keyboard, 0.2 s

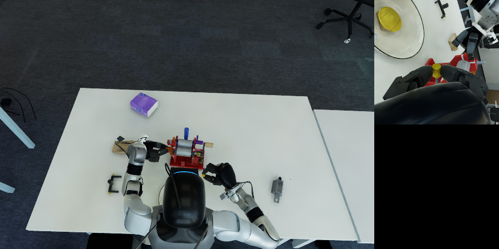R 100 907 368, -84 47 27, -33 -84 43, 11, tips -13 76 127, -13 95 124, -50 43 60. L -64 916 480, 99 1 -13, 9 68 73, 21, tips 6 67 124, 8 95 129, 45 40 55. Camera 1053, 2 83 56, 100 -3 0

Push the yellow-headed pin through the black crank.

R> a8 r14 w14 k4 e3 j7 x11 L> x21
